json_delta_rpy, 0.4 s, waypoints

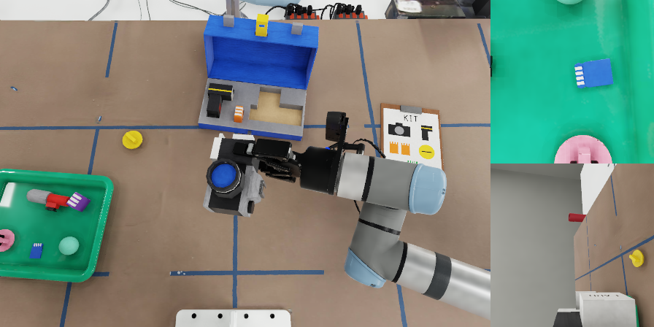R 403 -19 281, 28 93 -22, -1 -23 -97, 61. L 281 580 36, 0 0 -100, -98 18 0, 15. Camera 186 -24 821, 35 0 -94, 0 -100 0

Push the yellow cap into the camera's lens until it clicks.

{"right": {"position": {"x": 0.0, "y": 0.1, "z": 0.0}, "rotation": {"roll": -0.1, "pitch": 0.5, "yaw": 0.2}, "grip": 0.24}, "left": {"position": {"x": 3.1, "y": -2.8, "z": 26.6}, "rotation": {"roll": -0.1, "pitch": 0.3, "yaw": 0.0}, "grip": 0.34}}
